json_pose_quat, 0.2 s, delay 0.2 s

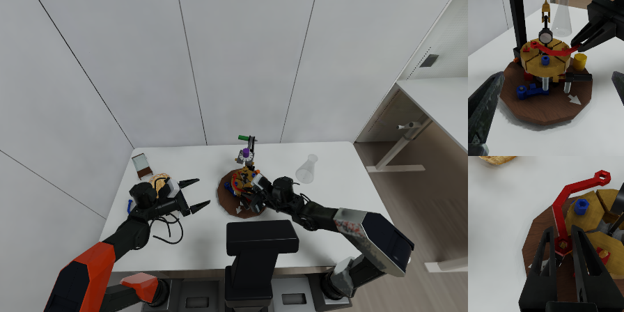R 282 -15 159, 52 76 -39, 82 -57 0, 14. L 260 137 215, 45 -88 -16, -89 -45 1, 91. Camera -75 21 831, 62 0 -79, -3 -100 -2
{"right": {"position": [0.282, -0.015, 0.159], "rotation": [0.259, -0.737, -0.387, -0.490], "gripper": 0.014}, "left": {"position": [0.260, 0.137, 0.215], "rotation": [0.342, 0.650, -0.396, 0.551], "gripper": 0.091}}

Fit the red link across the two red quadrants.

{"right": {"position": [0.305, -0.025, 0.150], "rotation": [0.256, -0.743, -0.388, -0.481], "gripper": 0.000}, "left": {"rotation": [0.341, 0.650, -0.396, 0.552], "gripper": 0.092}}
